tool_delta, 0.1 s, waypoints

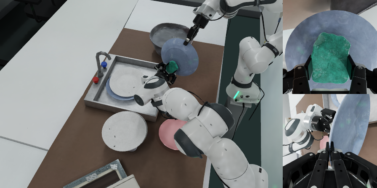R 245 868 1069, -55 63 -55, 27 75 60, 5. L 175 1006 1020, 55 14 82, -68 -50 54, 56. Camera 1192, 0 77 63, 100 0 0

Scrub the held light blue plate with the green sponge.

R500500500500500500495 L503500502500500500461
